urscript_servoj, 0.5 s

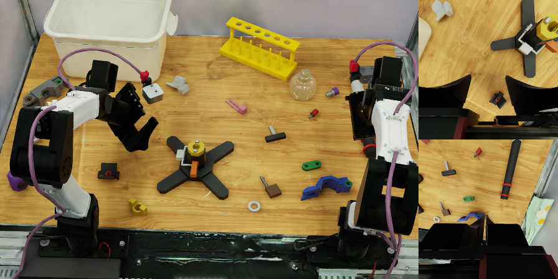R joints -11 59 50 -48 -11 -17, 239 -327 156, 56 9 -82, 17 -99 1, 0. L joints -8 75 42 -24 27 43, 287 207 90, 42 -52 -75, -83 -54 -9, 88. Camera -668 0 1199, 64 2 -77, 3 -100 0
servoj([-0.1837, 1.0292, 0.8743, -0.8432, -0.1908, -0.3049]) # right
rq_move(255) # right
servoj([-0.1435, 1.3118, 0.7324, -0.4186, 0.4753, 0.7564]) # left
rq_move(4) # left

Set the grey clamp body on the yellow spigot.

servoj([-0.0169, 1.3047, 0.6447, -0.0983, 0.2584, 0.4317]) # left
rq_move(3) # left
